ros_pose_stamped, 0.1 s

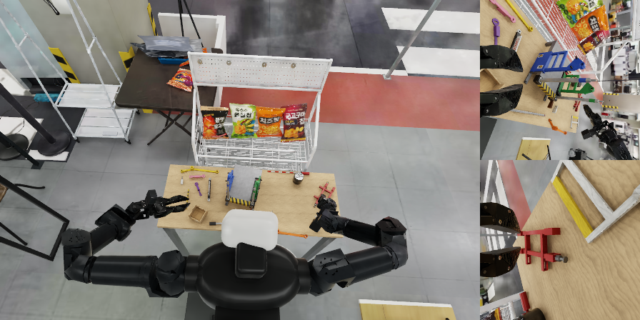R 464 -457 65, 61 -32 -72, 51 86 6, 23. L 369 273 190, 38 -82 -42, -91 -42 0, 24. Camera -125 42 1408, 52 -1 -85, 2 -100 3
right_pose: {position: {x: 0.4639, y: -0.4572, z: 0.0647}, orientation: {x: 0.258, y: 0.891, z: -0.075, w: 0.366}}
right_gripper: {position: 0.0229}
left_pose: {position: {x: 0.3690, y: 0.2733, z: 0.1904}, orientation: {x: 0.710, y: -0.453, z: 0.455, w: 0.290}}
left_gripper: {position: 0.0237}

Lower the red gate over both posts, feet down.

right_pose: {position: {x: 0.4652, y: -0.4648, z: 0.0546}, orientation: {x: 0.257, y: 0.890, z: -0.089, w: 0.367}}
right_gripper: {position: 0.0234}
left_pose: {position: {x: 0.3690, y: 0.2734, z: 0.1904}, orientation: {x: 0.709, y: -0.454, z: 0.455, w: 0.290}}
